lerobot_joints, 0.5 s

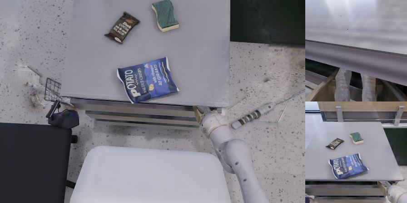R joints -80 25 78 117 67 14 -89, 383 -171 -99, 79 41 -45, 35 -91 -21, 13. Camera 154 -5 917, 21 1 -98, 5 -100 0
{"j1.pos": -79.6, "j2.pos": 24.8, "j3.pos": 77.9, "j4.pos": 117.2, "j5.pos": 67.1, "j6.pos": 13.6, "j7.pos": -89.4, "grip.pos": 7}

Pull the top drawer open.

{"j1.pos": -69.8, "j2.pos": 13.4, "j3.pos": 65.9, "j4.pos": 122.3, "j5.pos": 65.2, "j6.pos": 21.0, "j7.pos": -76.2, "grip.pos": 0}
